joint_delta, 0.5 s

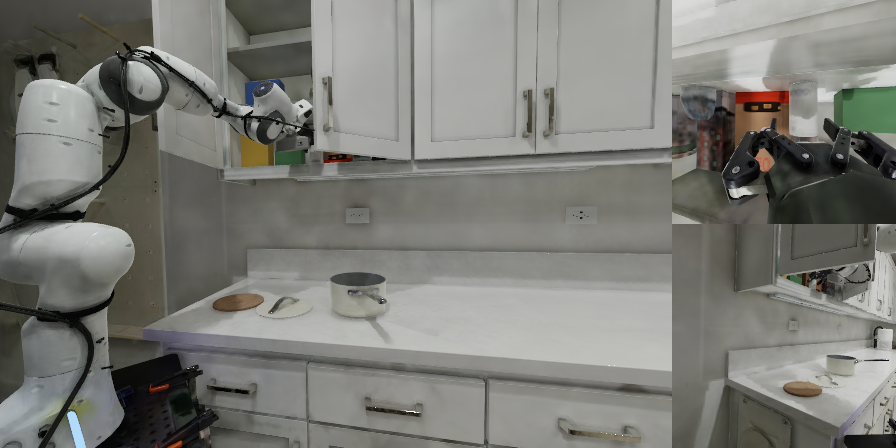R joints 41 5 -20 -94 27 166 -28, 725 278 598, 83 43 -37, -46 89 0, 80. Camera 94 -683 356, 60 80 -5, 80 -60 -2

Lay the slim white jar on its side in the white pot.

R500493501493497496500500
